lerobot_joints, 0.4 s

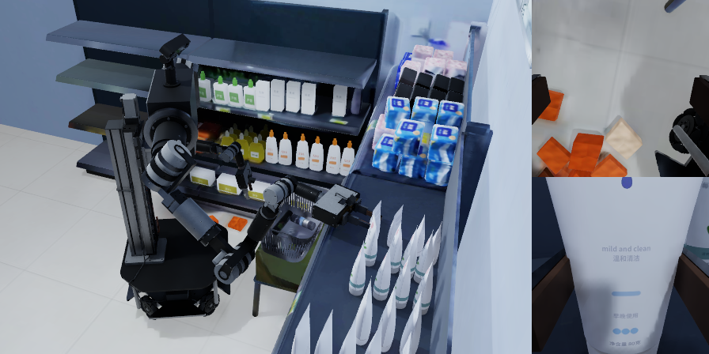R joints 141 -60 -73 -100 -7 70 8, 696 -804 62, 75 -66 -3, -66 -76 0, 47. L joints -69 -96 126 -110 20 83 -16, 386 289 -614, 21 -6 -98, -26 -96 0, 74. Torso joints 494. Base. Head -27 39. Camera 295 -1869 966, 7 82 -56, 100 -8 0
{"right_j1.pos": 140.7, "right_j2.pos": -59.6, "right_j3.pos": -73.5, "right_j4.pos": -100.4, "right_j5.pos": -7.3, "right_j6.pos": 69.8, "right_j7.pos": 7.7, "right_grip.pos": 63, "left_j1.pos": -69.1, "left_j2.pos": -96.1, "left_j3.pos": 126.0, "left_j4.pos": -109.7, "left_j5.pos": 20.4, "left_j6.pos": 83.2, "left_j7.pos": -15.9, "left_grip.pos": 100, "t1.pos": 494.0, "forward.pos": 0.0, "left.pos": 0.0, "turn_left.pos": 0.0, "pan.pos": -26.9, "tilt.pos": 38.8}

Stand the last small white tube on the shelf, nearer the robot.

{"right_j1.pos": 141.0, "right_j2.pos": -59.6, "right_j3.pos": -73.5, "right_j4.pos": -100.3, "right_j5.pos": -7.3, "right_j6.pos": 70.1, "right_j7.pos": 7.7, "right_grip.pos": 60, "left_j1.pos": -69.1, "left_j2.pos": -96.1, "left_j3.pos": 126.0, "left_j4.pos": -109.7, "left_j5.pos": 20.4, "left_j6.pos": 83.2, "left_j7.pos": -15.9, "left_grip.pos": 100, "t1.pos": 494.0, "forward.pos": 0.0, "left.pos": 0.0, "turn_left.pos": 0.0, "pan.pos": -26.9, "tilt.pos": 38.8}
